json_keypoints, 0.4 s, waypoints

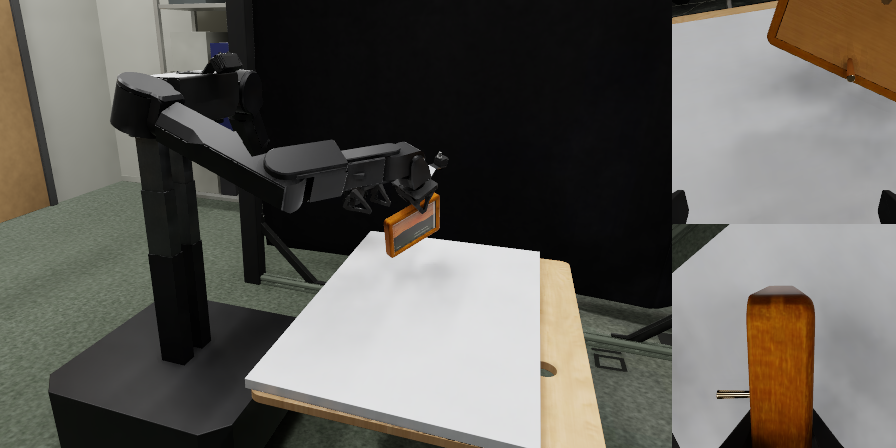R 571 100 171, 12 51 -85, 80 -56 -22, 21. L 424 240 115, 86 -35 -38, -38 -92 1, 89. Camera 784 -1146 581, -31 89 -34, 94 33 0
{"right": {"points": [556.8, 38.5, 273.4, 554.7, 111.4, 175.9, 587.6, 88.5, 166.8]}, "left": {"points": [321.7, 282.6, 159.9, 403.6, 189.6, 115.0, 445.2, 290.7, 114.4]}}

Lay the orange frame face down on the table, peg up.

{"right": {"points": [566.7, -6.2, 235.4, 575.1, 93.6, 168.6, 584.2, 81.9, 155.3]}, "left": {"points": [322.2, 282.9, 160.0, 404.0, 189.4, 115.3, 446.1, 291.5, 115.1]}}
